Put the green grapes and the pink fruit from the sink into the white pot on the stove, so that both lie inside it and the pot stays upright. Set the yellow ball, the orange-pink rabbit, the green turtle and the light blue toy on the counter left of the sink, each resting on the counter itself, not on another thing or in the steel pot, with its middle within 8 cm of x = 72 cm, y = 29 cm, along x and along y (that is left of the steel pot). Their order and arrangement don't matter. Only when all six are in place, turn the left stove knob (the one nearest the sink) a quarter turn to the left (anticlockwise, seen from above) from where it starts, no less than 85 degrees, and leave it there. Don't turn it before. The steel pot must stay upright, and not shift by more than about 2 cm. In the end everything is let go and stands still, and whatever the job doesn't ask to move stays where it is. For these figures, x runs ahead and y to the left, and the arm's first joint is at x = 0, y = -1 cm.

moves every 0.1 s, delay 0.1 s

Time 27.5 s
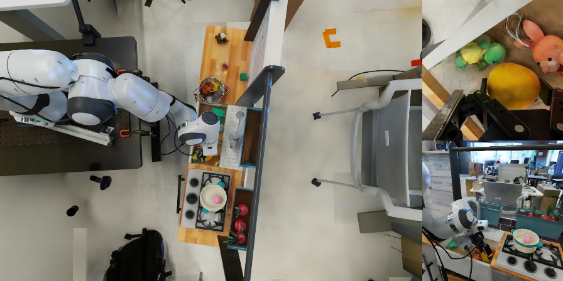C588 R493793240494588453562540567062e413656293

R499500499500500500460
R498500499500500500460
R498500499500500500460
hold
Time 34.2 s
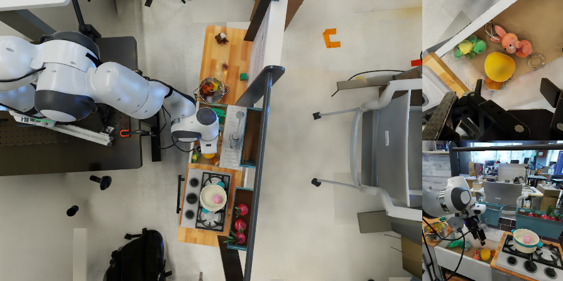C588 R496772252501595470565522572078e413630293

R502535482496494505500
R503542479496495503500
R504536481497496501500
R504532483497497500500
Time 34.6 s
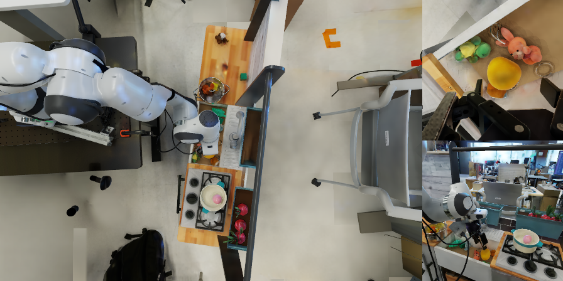C588 R495779249497595469561526575078e414637292

R506526485498498500500
R506522487498498499500
R505520489
R504518491
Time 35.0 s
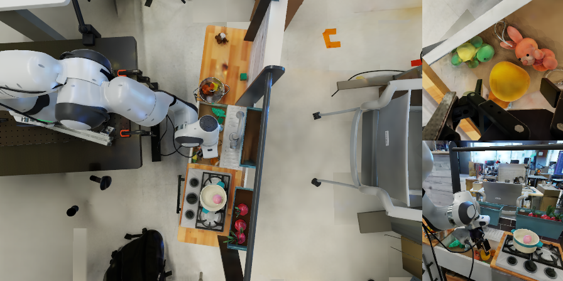C588 R495787246497595468560527575078e414645289

R504515492
R504513493
R504512493
R504511494
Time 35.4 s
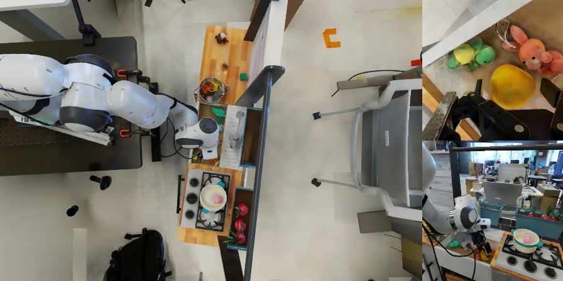C588 R495791244497595468560527575078e413650288

R503512494
R503509495
R502506496
R503504497
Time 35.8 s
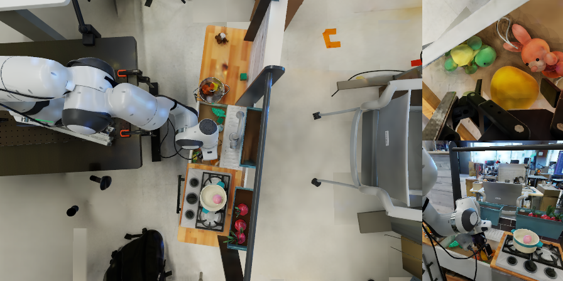C588 R495794243498595468560527575078e413653287

R503502498
R502502498
R501502498
R501502498
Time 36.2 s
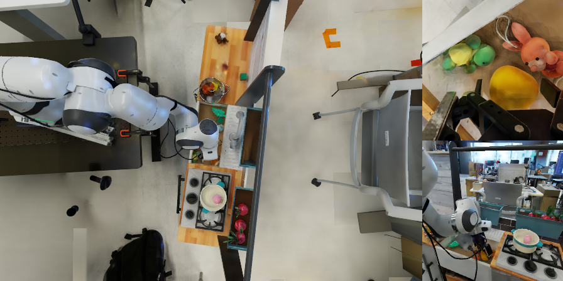C588 R495794243498595468560527575078e413654287

R500501497
R500500498
R500500498
hold
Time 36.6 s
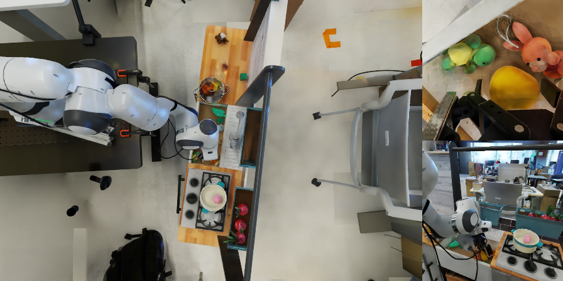C588 R495795243498594467560527575078e413654287

hold
hold
hold
R500499500500501500460
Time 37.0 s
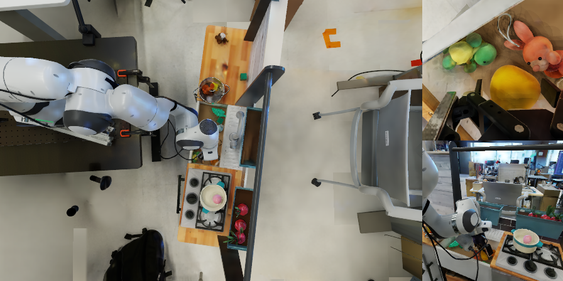C588 R495795242498594467559528576078e413654287

R500499500500501500460
R500499500500501500460
R500500500500501500460
R499500500500501500460
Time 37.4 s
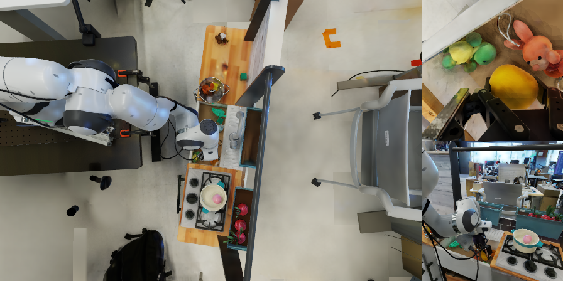C588 R496794242498594467559528576056e413654287

R499500500500501500460
R499500500500500500460
R499500500500500500460
hold
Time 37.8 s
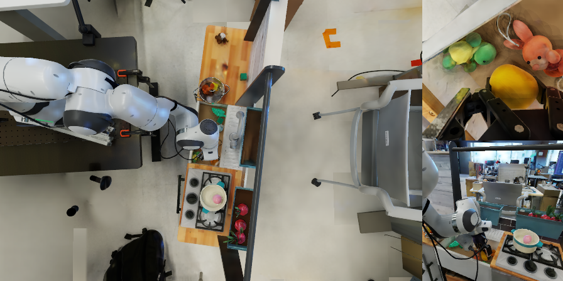C588 R495794242498594467560528575055e413654287

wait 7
R500493502
R500486503
R500478504
R500470506
R501463508
R500459510
R499456515
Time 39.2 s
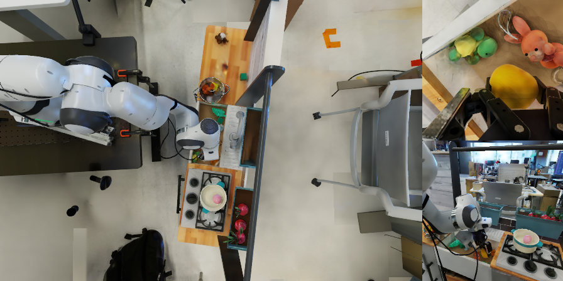C588 R497789243498594467560528575055e413649287

R498454518500498500490
R499455527500496500490
R500456533500494499490
R502458540501492498490
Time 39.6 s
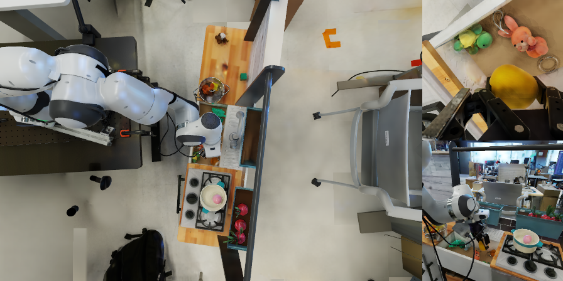C588 R498778248499594467559527576055e414639291

R504460545501491497490
R505460548501490497490
R506460550501490497490
R507459553502489496490
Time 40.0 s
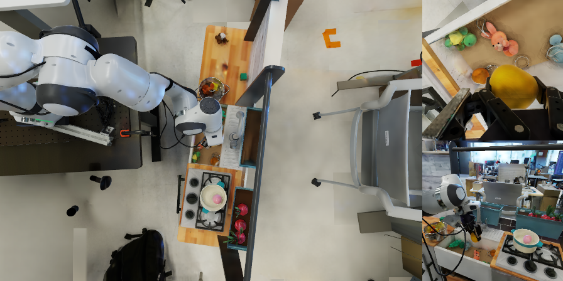C588 R501768261504594467552526581055e413629297

R508458554502489496490
R507462552502489496490
R506466549502489496490
R505470545502490496490
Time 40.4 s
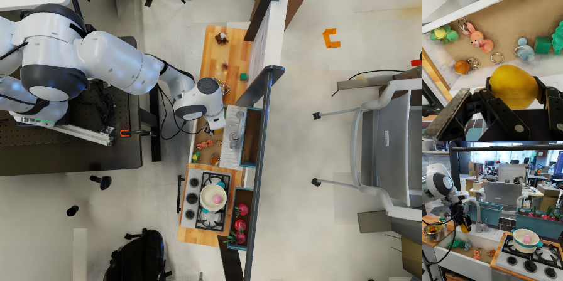C588 R505759276510594469545524586054e411621304

R506474544502490496490
R506476544502490497490
R507476546502489496490
R505481533502492497490
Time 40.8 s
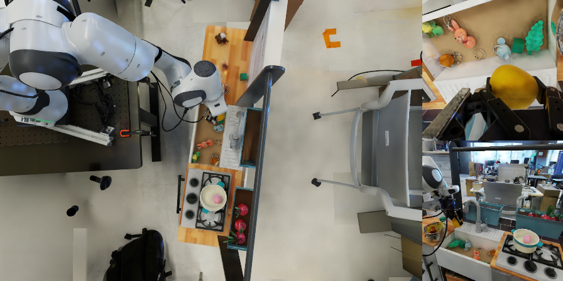C588 R507753289515594470538522590054e409616309

R506483534502491497490
R507484536502491497490
R509483543502489496490
R507485535502491497490
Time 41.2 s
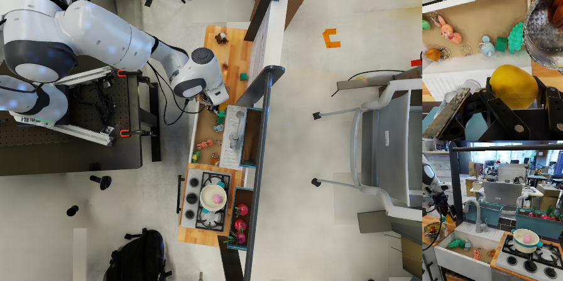C588 R508749300519594473531521593054e407614313

R507487538502490497490
R508488539502490497490
R510489544502489496490
R509490535502491497490
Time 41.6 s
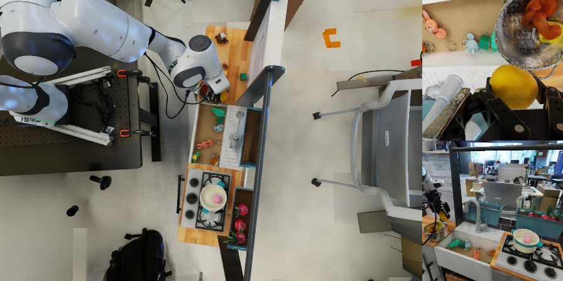C588 R510747311522594475525519595054e406613316

R510492538501491497490
R512494540501490496490
R514496546501489496490
R513498537501491496490
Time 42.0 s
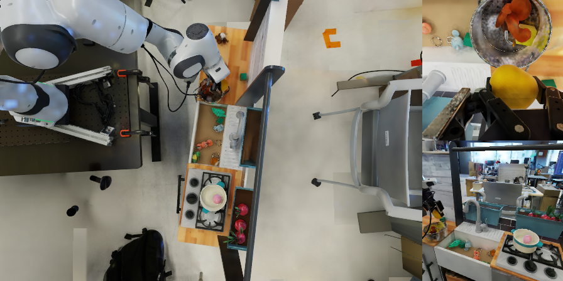C588 R511746322526594478518518597054e405613319

R514503539502491496490
R515507540502491496490
R517510545502490496490
R516508536501492496490
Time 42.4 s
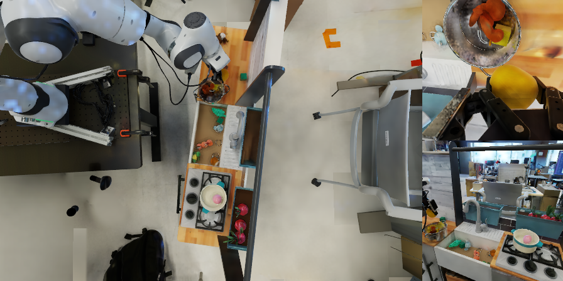C588 R511747334529594481512516598054e404615323

R516510538501492496490
R516512541501492496490
R517514546501491496490
R515512537501493496490
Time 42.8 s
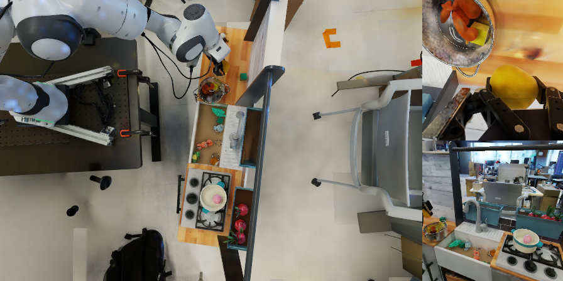C588 R513750345531594483506516599054e405620326

R515516537501493496490
R515520537501493496490
R515523540501493496490
R514518532501494497490
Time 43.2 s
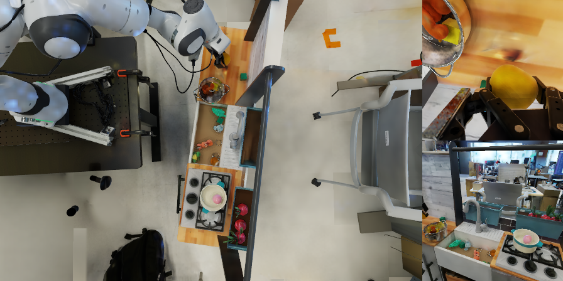C588 R514754355534593486501515599054e405626330

R513522523501495497490
R512523513500497498490
R511523508500498498490
R510522507
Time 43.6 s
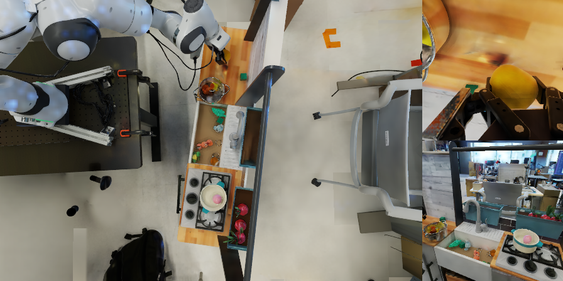C588 R515761361535593487497515599054e405634331

R510517506
R510513505
R509510504
R509509504
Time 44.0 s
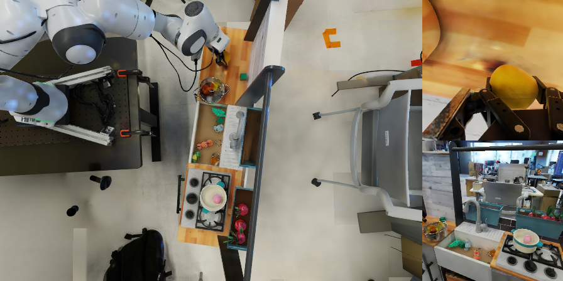C588 R515767361536593487496515599054e405640331

R508509503
R507510503
R507509503
R506506503501500499523
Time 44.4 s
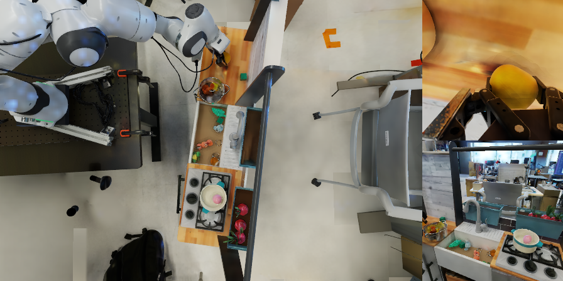C588 R516769362536592487496515599054e406643331

R506503503501500499523
R506501503501500499523
R506500504501500499517
R505499504501500499508
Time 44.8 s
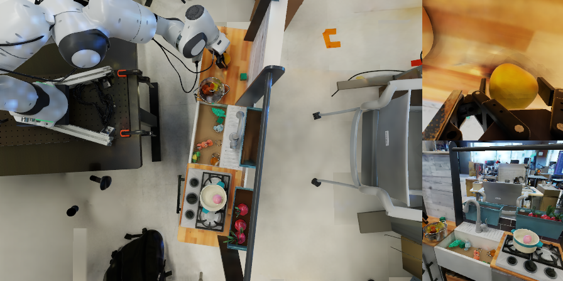C588 R516771361536592487496515599073e406645331

R504500503
R502501502
hold
hold
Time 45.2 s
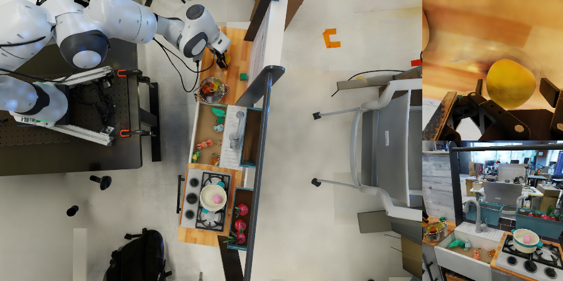C588 R517771362537592488496514599077e406646331

hold
hold
hold
hold
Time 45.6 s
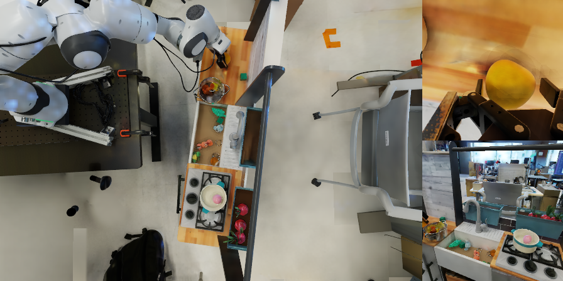C588 R518771363537592488497514599077e406647331

hold
hold
hold
R498491500
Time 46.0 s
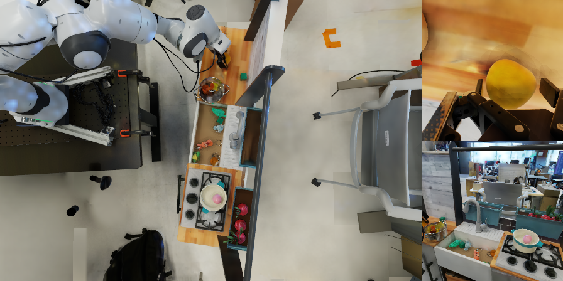C588 R518771362537592488496514599077e406647331

R496482501
R494472501
R490464501
R486459492500500502500
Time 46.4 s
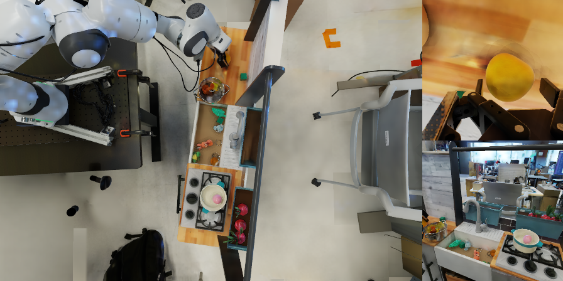C588 R519768363538592489496514599077e406644331

R482457483500499504500
R479463469501499505487
R477468459501498507487
R477477464502498506489
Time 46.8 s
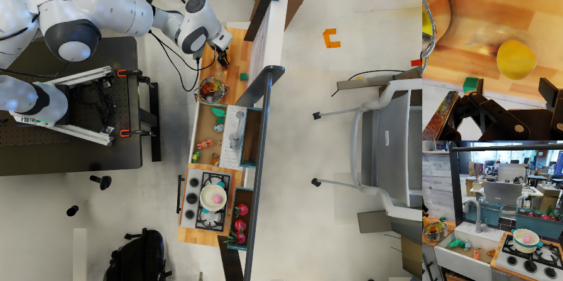C588 R518757358536592487496515599070e406633330

R477481465504498506491
R476483466505497506492
R477484469505497506493
R478484466505497506494
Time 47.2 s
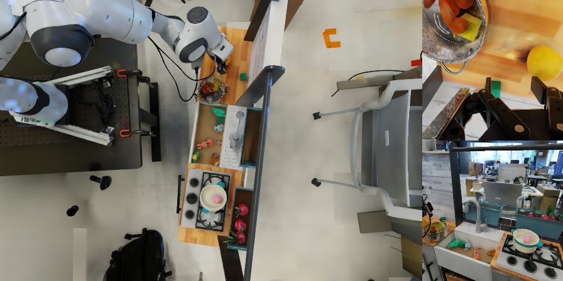C588 R515753345531594487494515599056e407624324

R479483464505496505493
R479484464505496505494
R479485462505497505500
R480487461505497505500
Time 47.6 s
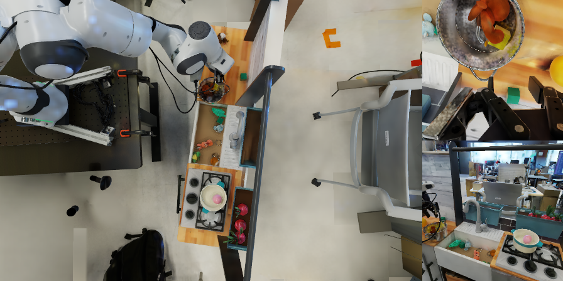C588 R512751332525596490491513599050e408617315

R480488461505497505500
R482489474504497504500
R482491474504498504500
R482492472503498505500
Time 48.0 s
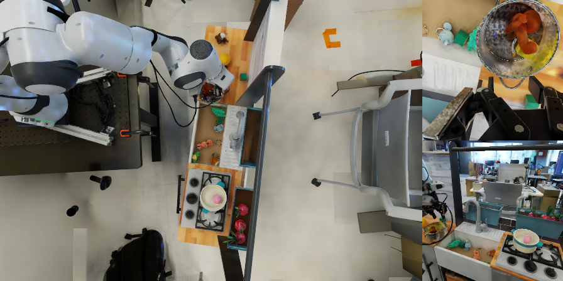C588 R509750319520598492488510599050e409613305

R481493467503497505500
R483493473503498504500
R483493471503498504500
R482494469503498505500
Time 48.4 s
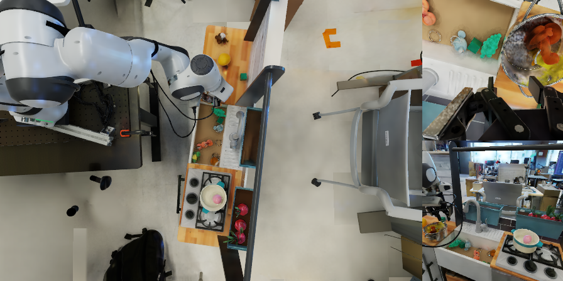C588 R506750308517598494486508599050e409612298

R481495465503498506500
R485494473503498504500
R485495471503498504500
R484497470503498504500
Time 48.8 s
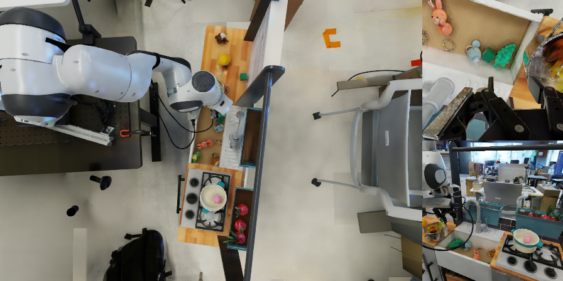C588 R503751297512599495484506599050e408611291

R483499466503498505500
R486497474503498504500
R487499472503499504500
R487502471503498504500
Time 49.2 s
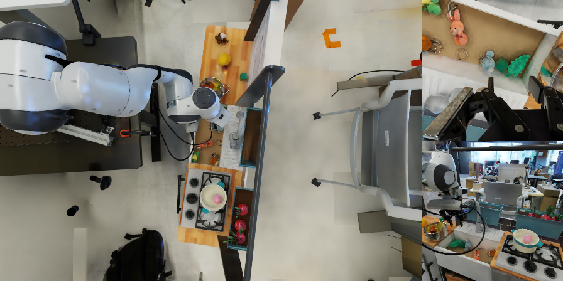C588 R500753285507600497482505598050e408611284

R487505466503498504500
R491504474502499502500
R493507473502499502500
R493510471503499502500
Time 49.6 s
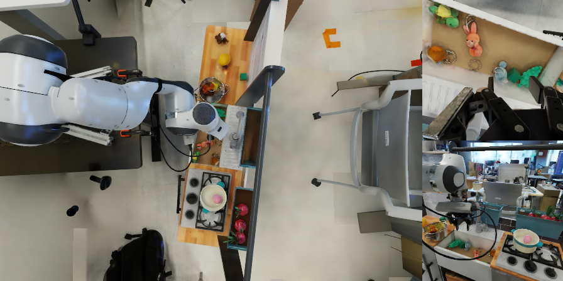C588 R496754274503600498481503598050e407611278

R493512467503498503500
R497509474503499502500
R498513474503499502500
R499515479
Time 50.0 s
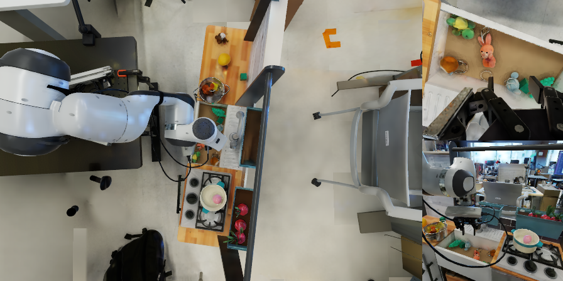C588 R492758264499600499479501598050e406614273

R500517481502499501500
R501517483
R502513487
R504512492
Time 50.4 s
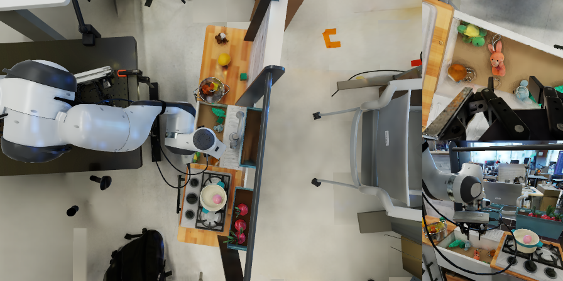C588 R490762257497600500478500598050e406618269

R504511497501500500500
R505510499
R505510500
R505510500
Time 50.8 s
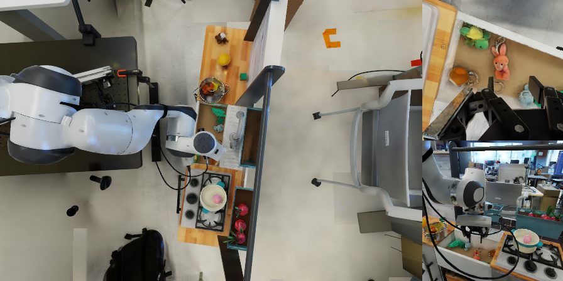C588 R490766255497600500478499598050e407621268

R505509500
R504509499
R504507499
R505504499
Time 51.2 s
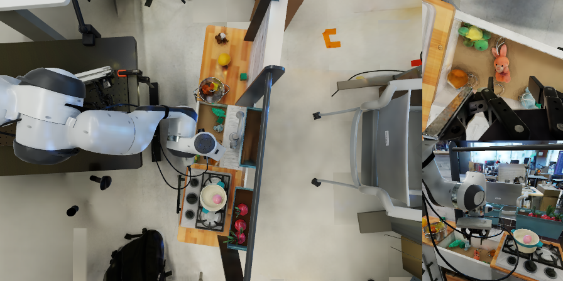C588 R490769255496600500478499598050e408624268

R505501499
R505499499
R504499499
R504499500
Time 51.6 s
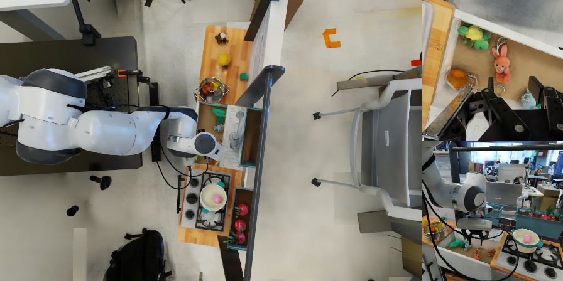C588 R490770255496600500478499598050e408625268

R503499500
R502500500
hold
hold
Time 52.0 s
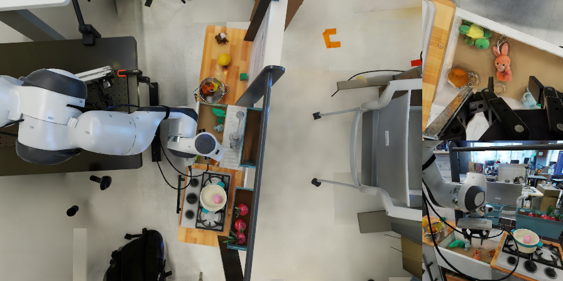C588 R491769255497600500478499598050e408625268

hold
hold
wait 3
R501513500499500501500
R501527500498500502500
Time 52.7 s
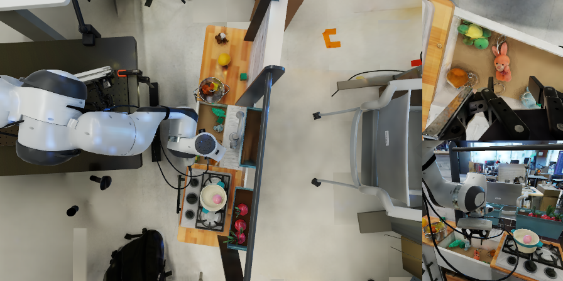C588 R491770255497600501478498598050e408626267

R500539500498500502500
R500546500497500502500
R501536499497500501500
R503531497497500500500
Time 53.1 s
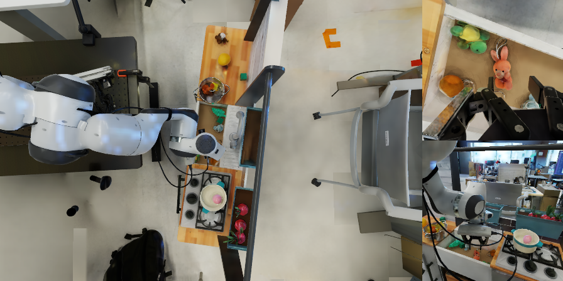C588 R489779256495600501478498597050e409633267

R504526496497500500500
R504523495497500500500
R504520495497500500500
R503517496497500500500
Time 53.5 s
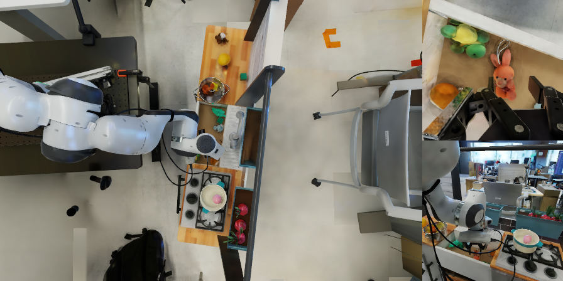C588 R489787256495600502478497598050e409640268

R503515496497500500500
R502512496497500500500
R502511496497499500500
R502511496497499500500
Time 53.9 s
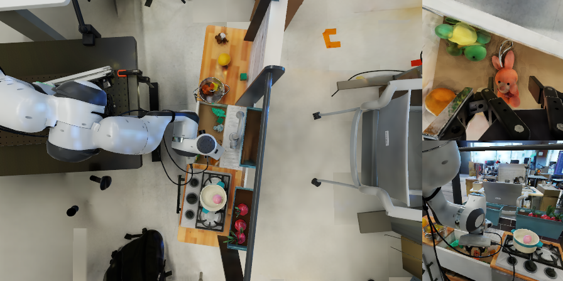C588 R490791256495600502479497598050e409645268

R502511497497499500500
R502509497497499500500
R501507497497499500500
R501504497497499500500
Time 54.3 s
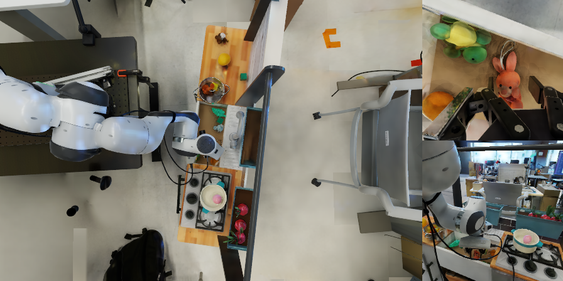C588 R490794256495600502479497598050e409648268

R501502497497499500500
R502500497497499500500
R502500497497499500500
R501500498
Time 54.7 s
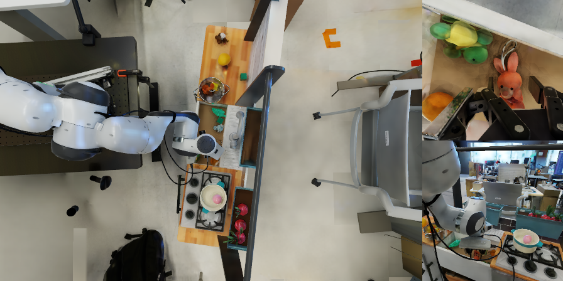C588 R490795256495600501479498598050e409649269

hold
hold
hold
hold
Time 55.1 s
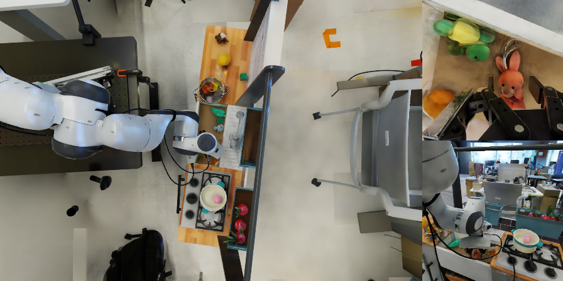C588 R490795255495600499477500597050e410649270

hold
hold
hold
R500500501500500500460
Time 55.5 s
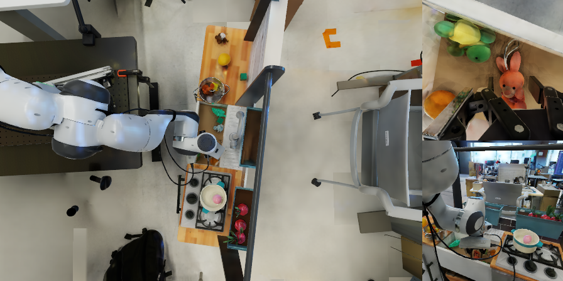C588 R490795255495600498478501598050e410649270

R500500501500500500460
R500500501500500500460
R500500501500500500462
R500500501500500500472
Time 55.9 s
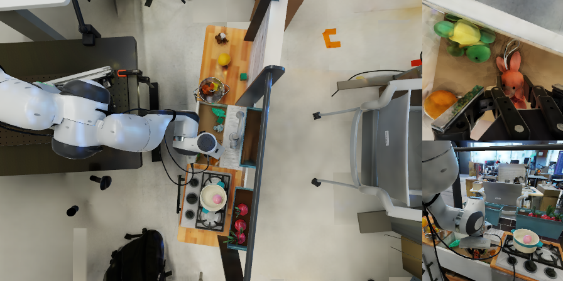C588 R490795255495600498478501598026e410649270

R499500501500500500475
R499500501500500500475
R499500500500500500475
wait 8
R500492501
R500485501
R500476501
